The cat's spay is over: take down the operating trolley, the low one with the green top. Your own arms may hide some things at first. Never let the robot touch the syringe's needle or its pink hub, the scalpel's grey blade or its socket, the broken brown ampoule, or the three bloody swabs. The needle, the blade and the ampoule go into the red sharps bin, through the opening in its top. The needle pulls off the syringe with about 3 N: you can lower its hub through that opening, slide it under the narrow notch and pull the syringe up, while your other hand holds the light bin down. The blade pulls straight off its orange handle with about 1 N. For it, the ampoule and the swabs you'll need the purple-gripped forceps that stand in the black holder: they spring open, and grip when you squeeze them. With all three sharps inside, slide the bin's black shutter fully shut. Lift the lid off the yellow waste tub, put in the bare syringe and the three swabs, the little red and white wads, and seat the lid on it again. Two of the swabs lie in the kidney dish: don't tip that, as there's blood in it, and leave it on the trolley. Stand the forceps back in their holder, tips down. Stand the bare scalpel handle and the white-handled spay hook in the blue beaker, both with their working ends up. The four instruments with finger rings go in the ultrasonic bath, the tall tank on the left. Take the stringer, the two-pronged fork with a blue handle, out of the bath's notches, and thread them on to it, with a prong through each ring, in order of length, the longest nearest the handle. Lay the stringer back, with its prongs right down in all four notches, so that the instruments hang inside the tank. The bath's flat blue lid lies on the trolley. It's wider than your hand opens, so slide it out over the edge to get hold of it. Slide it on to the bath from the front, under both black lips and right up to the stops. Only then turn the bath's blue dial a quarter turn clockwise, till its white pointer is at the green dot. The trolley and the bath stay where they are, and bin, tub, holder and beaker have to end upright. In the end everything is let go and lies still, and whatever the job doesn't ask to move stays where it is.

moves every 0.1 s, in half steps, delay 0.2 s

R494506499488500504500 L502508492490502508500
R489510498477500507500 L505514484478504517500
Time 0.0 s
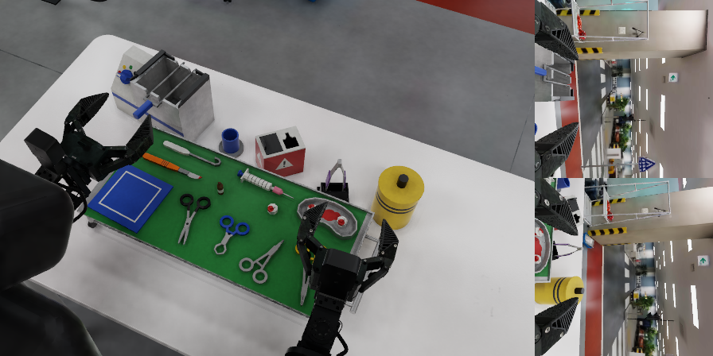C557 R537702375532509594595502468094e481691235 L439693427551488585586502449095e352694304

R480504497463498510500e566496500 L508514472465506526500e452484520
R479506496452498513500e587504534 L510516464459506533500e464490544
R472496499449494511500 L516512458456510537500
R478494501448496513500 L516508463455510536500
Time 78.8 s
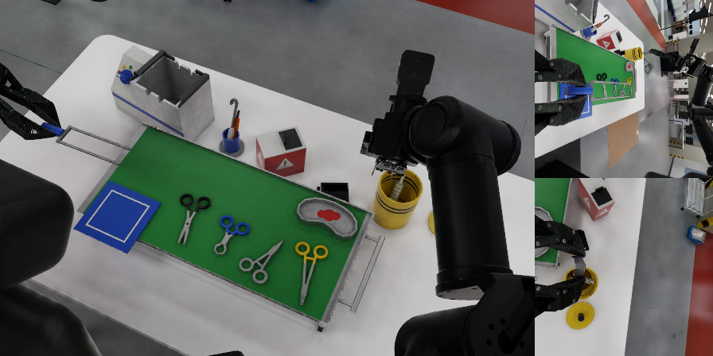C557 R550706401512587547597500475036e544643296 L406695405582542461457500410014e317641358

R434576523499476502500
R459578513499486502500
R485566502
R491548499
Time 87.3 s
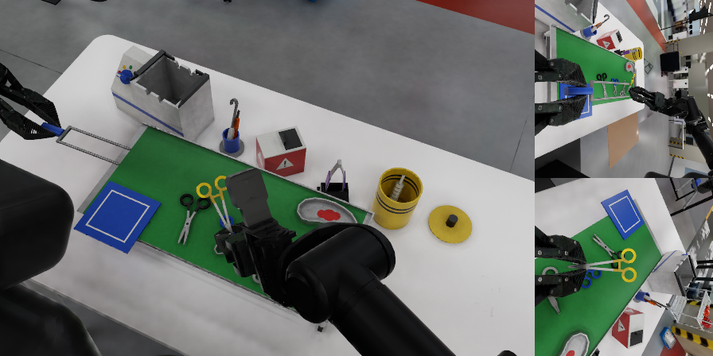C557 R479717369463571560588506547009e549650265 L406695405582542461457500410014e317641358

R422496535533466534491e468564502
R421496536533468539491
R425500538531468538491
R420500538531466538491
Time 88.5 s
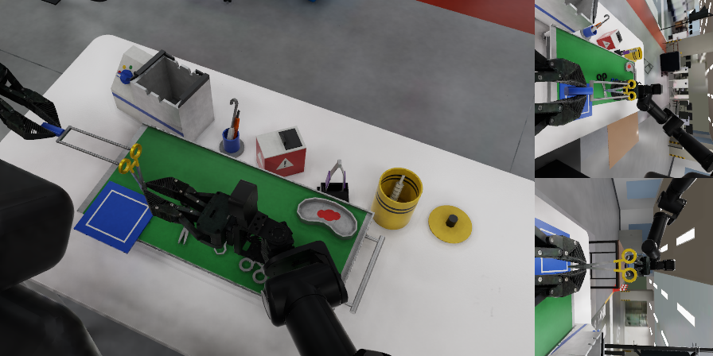C557 R443711387410499544544502590009e523681283 L406695405582542461457500410014e317641358

hold
hold
hold
hold
hold
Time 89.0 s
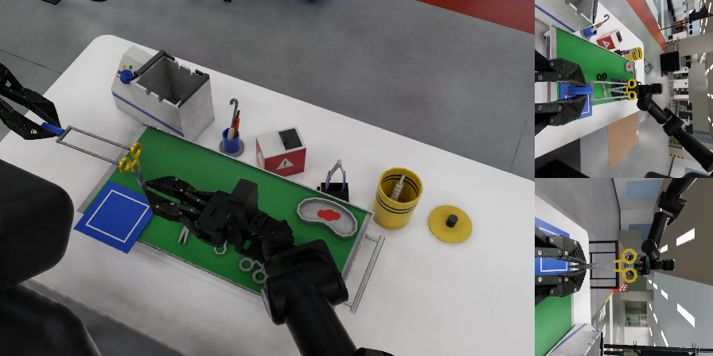C557 R443711387410499543543502590009e522681284 L406695405582542461457500410014e317641358

R489502503
R480502509
R474502512
R473504514
R465506516
R455506519
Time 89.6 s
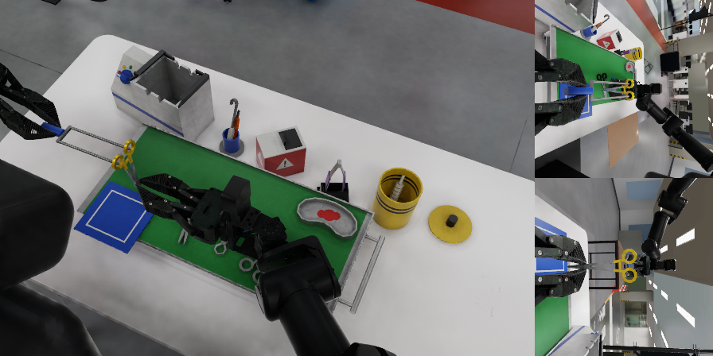C557 R439711389410499543543502590009e520681286 L406695405582542461457500410014e317641358

R446504523
R443504528
R443504528
R444504527
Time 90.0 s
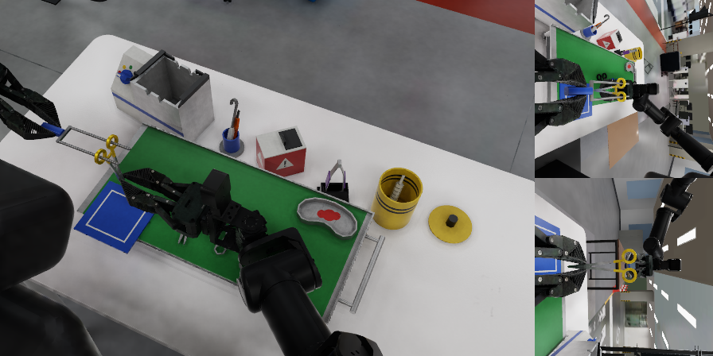C557 R430712393410499543543502590009e515683290 L406695405582542461457500410014e317641358

R457508521
R468510513
R486508508502502501517
R493502503502502501517
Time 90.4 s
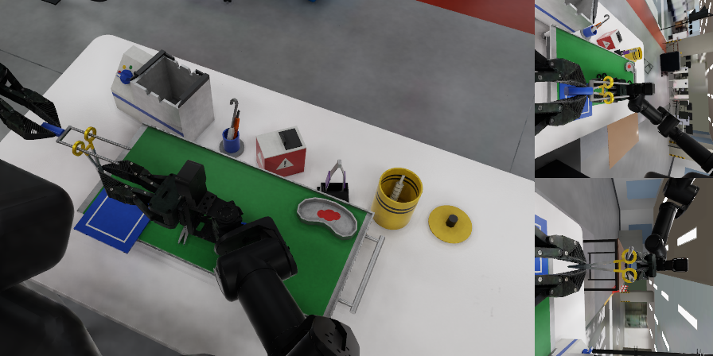C557 R421714398410499543543502590009e508684296 L406695405582542461457500410014e317641358

R500504500500500500515
R501502498500500500506
hold
hold
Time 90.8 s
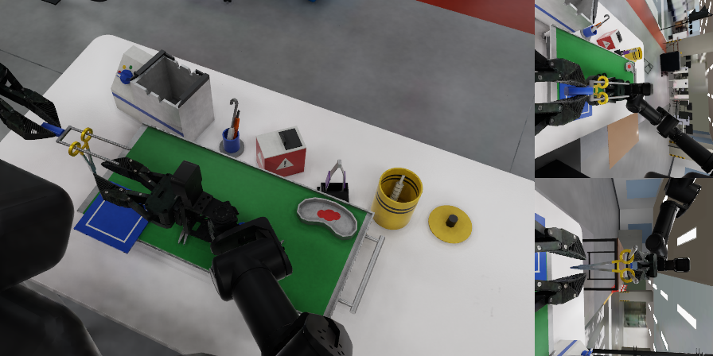C557 R419714398410498543543502590024e506685297 L406695405582542461457500410014e317641358

hold
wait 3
R522500490
R542500481
R574502468
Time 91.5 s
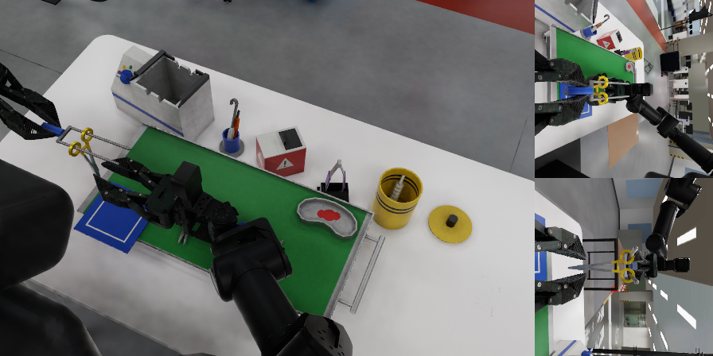C557 R420714398410498543543502590025e507685296 L406695405582542461457500410014e317641358

R589500458
R593504459488508493500
R584504462478516489500
R558500470473518486500
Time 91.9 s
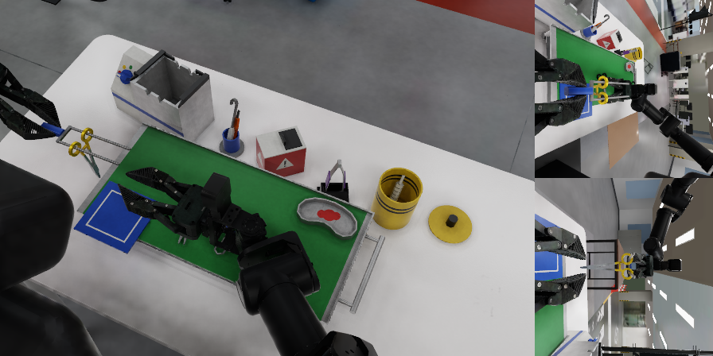C557 R434714392411499545545503589025e516683288 L406695405582542461457500410014e317641358

R536504480470520484500
R519496484473518486500e543468461
R516494486475518487500e532474470
R516496489472520485500
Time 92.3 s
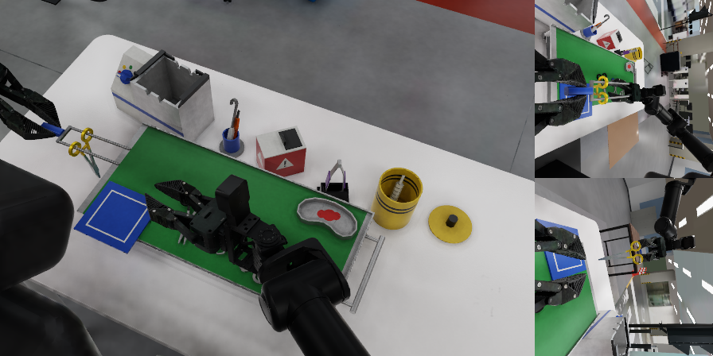C557 R445716388419518556558515580025e530675277 L406695405582542461457500410014e317641358

R515498488468522483500
R514492492467524482500
R511492493467524482500
R513490494463526480500
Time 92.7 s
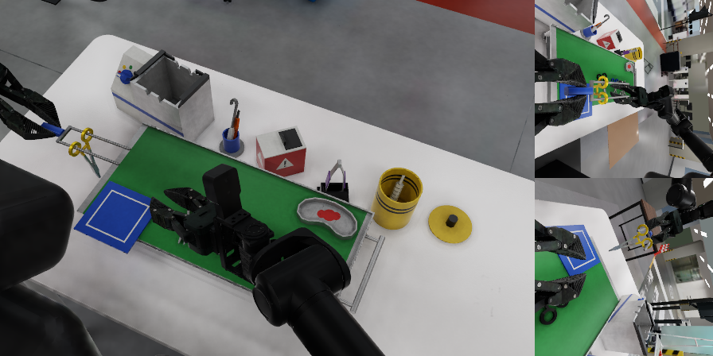C557 R449717385433541562573525564025e536671274 L406695405582542461457500410014e317641358

R509490496461528479500
R507486500461528479500
R508488502459530479500
R510492504457532478500e442514591
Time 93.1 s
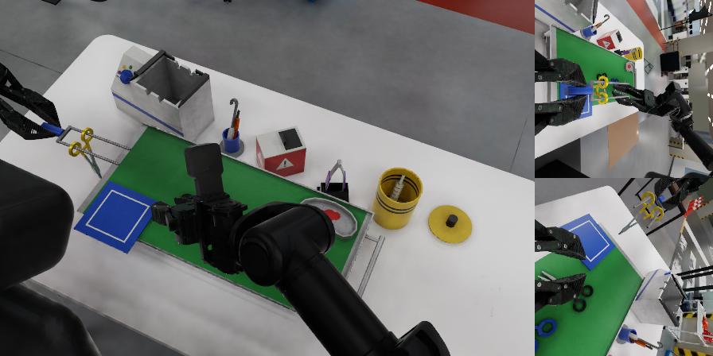C557 R453718383455568557589527538025e534669283 L406695405582542461457500410014e317641358

R508494502457532478500e445502590
R506498499456532480500
R508500498455532477500
R507500497460528480500e491426588
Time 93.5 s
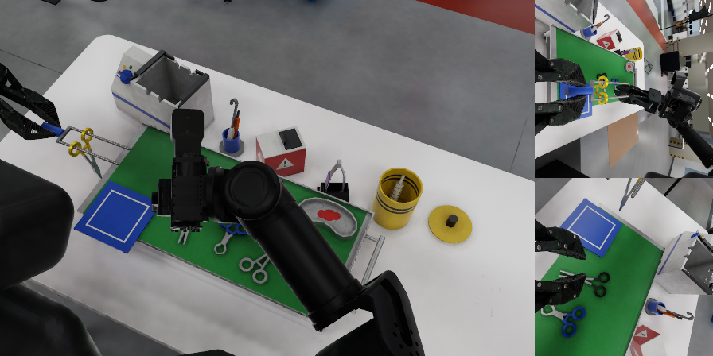C557 R457718381480590539598519506025e525669300 L406695405582542461457500410014e317641358

R506500499467522482500e510390586
R520500503477516481500
R516500505485510486500
R503502502493504493500
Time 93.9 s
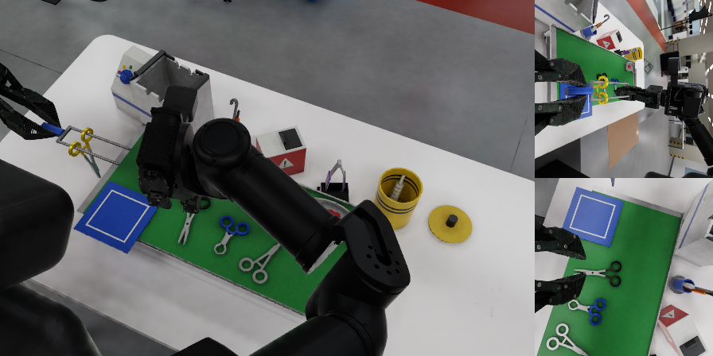C557 R459718380497599515598505483025e522658316 L406695405582542461457500410014e317641358

R502500504e501482510
hold
hold
hold
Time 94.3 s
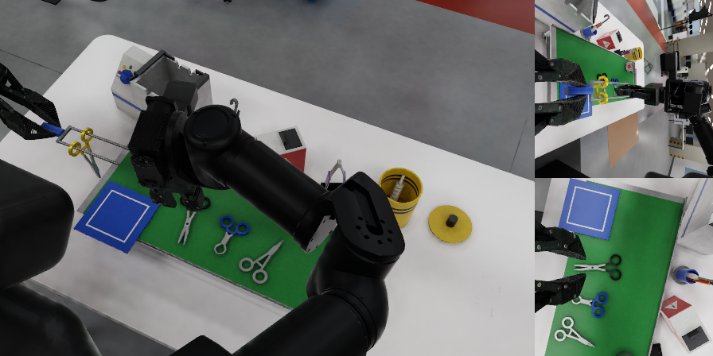C557 R460718380502599510598500480025e522652320 L406695405582542461457500410014e317641358

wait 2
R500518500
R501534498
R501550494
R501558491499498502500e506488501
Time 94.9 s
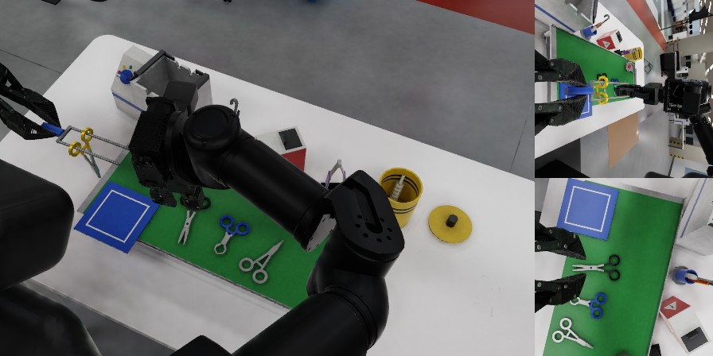C557 R460720381502599511598500480025e522651320 L406695405582542461457500410014e317641358

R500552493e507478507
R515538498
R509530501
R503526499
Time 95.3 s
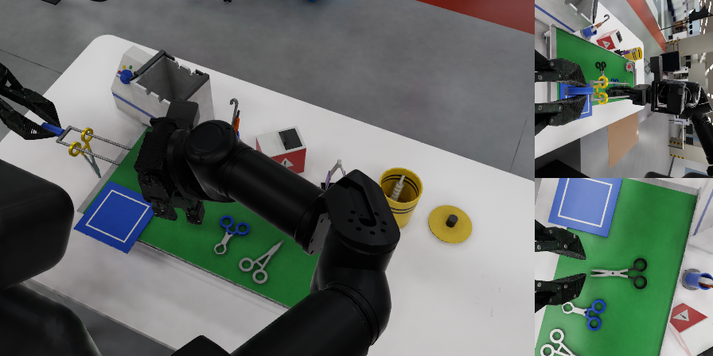C557 R459730379501599510598501481025e522650321 L406695405582542461457500410014e317641358

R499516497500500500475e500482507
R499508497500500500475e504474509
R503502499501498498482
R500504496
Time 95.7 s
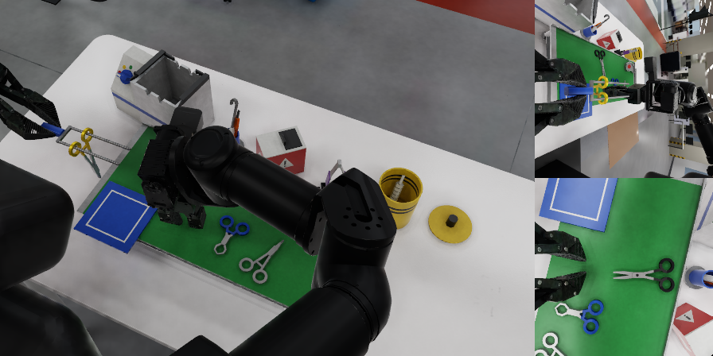C557 R460734380501599510598501480010e522650321 L406695405582542461457500410014e317641358

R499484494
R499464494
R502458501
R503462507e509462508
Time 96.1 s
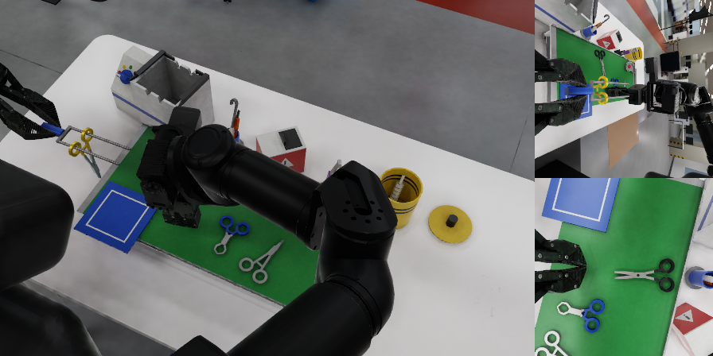C557 R460732379501599510598501481000e522647322 L406695405582542461457500410014e317641358

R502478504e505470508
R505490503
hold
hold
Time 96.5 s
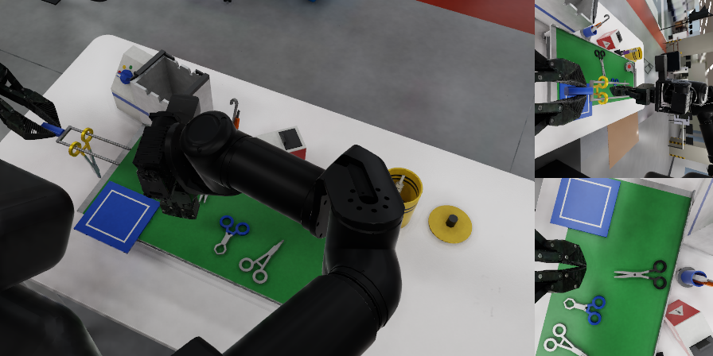C557 R460726380501599511598501481000e524642323 L406695405582542461457500410014e317641358

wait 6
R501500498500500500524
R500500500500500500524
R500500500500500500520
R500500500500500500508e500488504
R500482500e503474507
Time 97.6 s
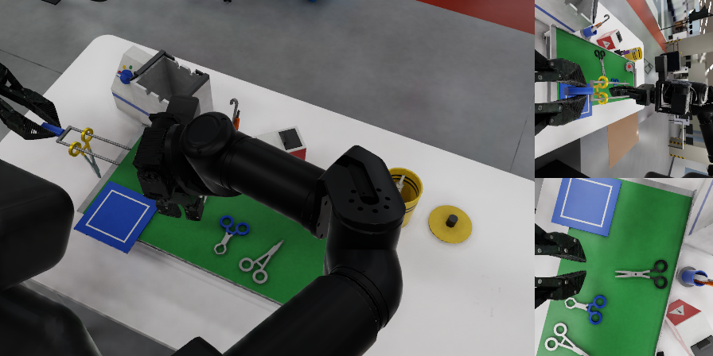C557 R460726379501599511598501481018e524642323 L406695405582542461457500410014e317641358

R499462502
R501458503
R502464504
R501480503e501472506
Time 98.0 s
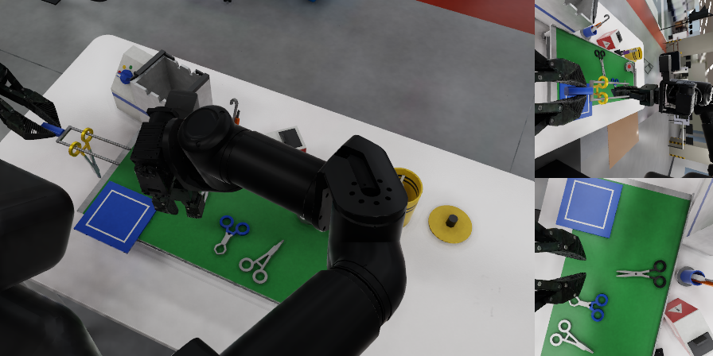C557 R460722379502599510598500481022e524638324 L406695405582542461457500410014e317641358

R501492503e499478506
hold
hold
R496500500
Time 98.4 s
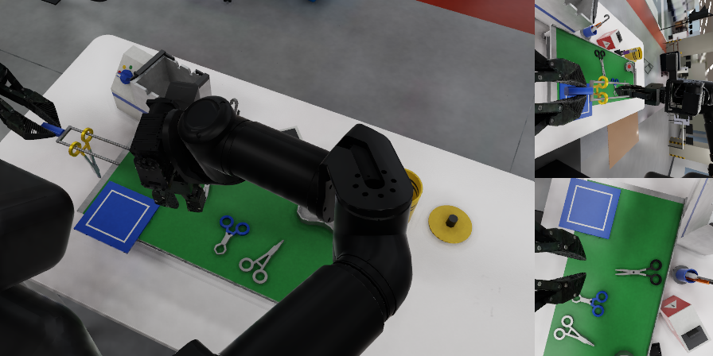C557 R461718380502599511598500481022e525634324 L406695405582542461457500410014e317641358

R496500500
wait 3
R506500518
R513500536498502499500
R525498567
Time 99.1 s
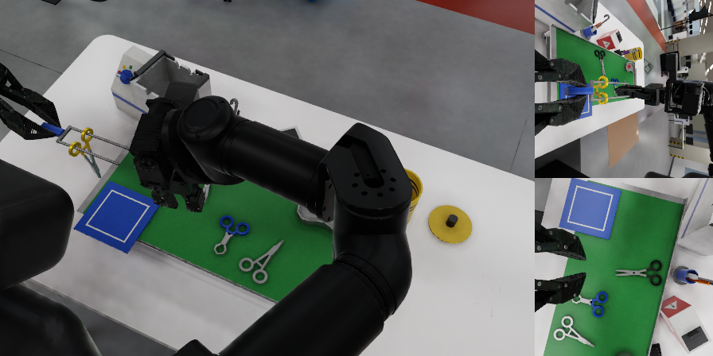C557 R460719380501599511598501481022e524634325 L406695405582542461457500410014e317641358

R529498586
R531498583
R528500569
R519500549
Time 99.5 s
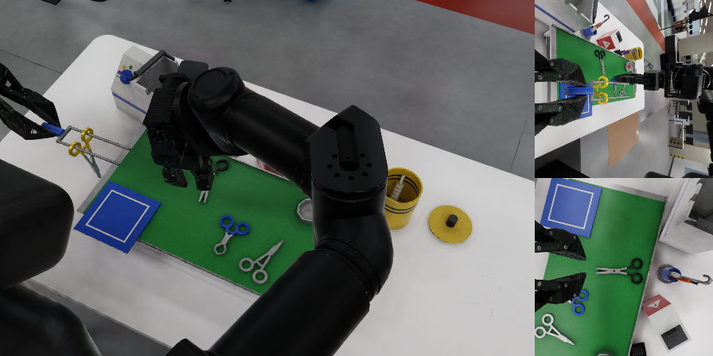C557 R465718392501600510598501481022e519632329 L406695405582542461457500410014e317641358

R516500535501504498500
R508500517
R504500505
hold
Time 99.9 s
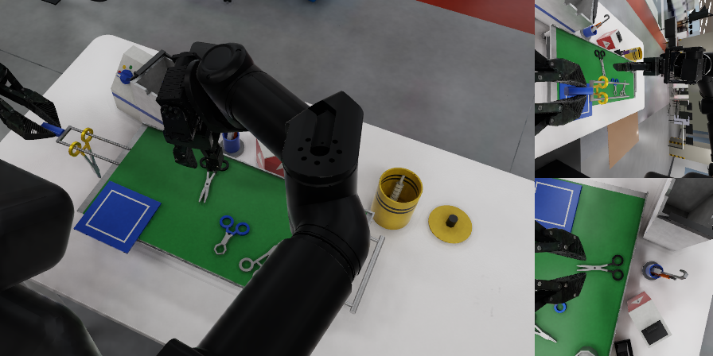C557 R468718401502599510598500479022e513631333 L406695405582542461457500410014e317641358

hold
R502518501
R503536502500498500500
R504552498
R505558496498498499500
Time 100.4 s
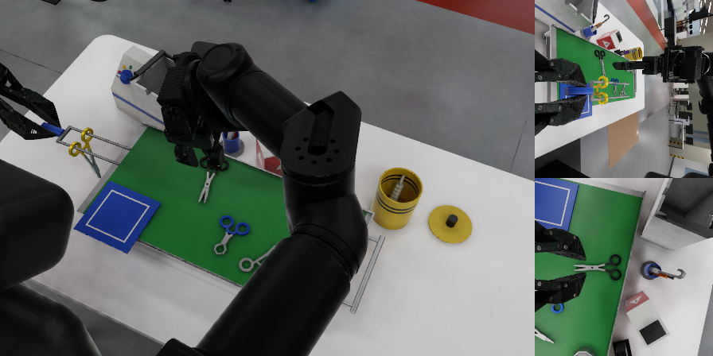C557 R468720402502599511598500479022e512632333 L406695405582542461457500410014e317641358

R503552495
R500544496e488534497
R499534497e490532496
R496528495
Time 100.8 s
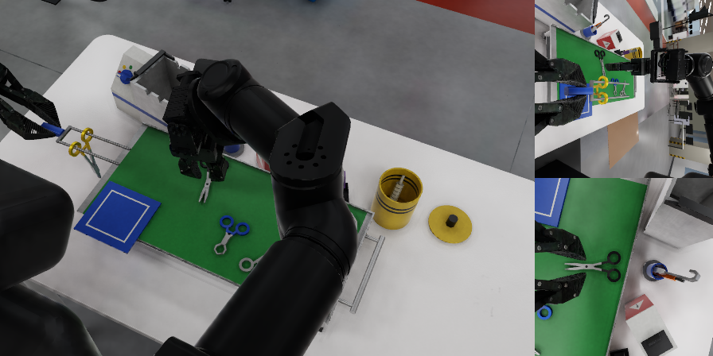C557 R469730402503599511598500481022e509636333 L406695405582542461457500410014e317641358

R498514499499500502477
R500506500499500502477
R500502500500500500484
R500502500500500500491
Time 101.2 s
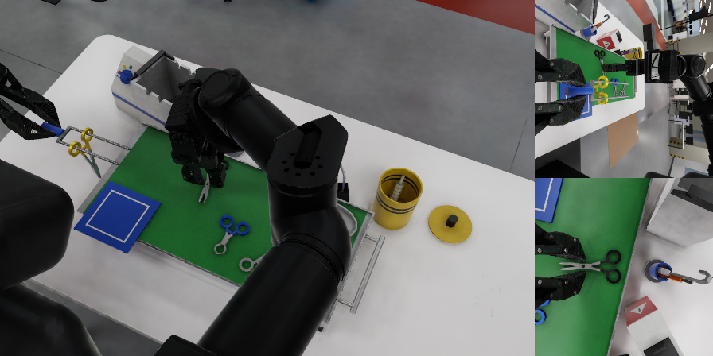C557 R469734402502599510598500481013e508640333 L406695405582542461457500410014e317641358

R501484498500500500491
R501464498500500500491
R501456503
R504460505
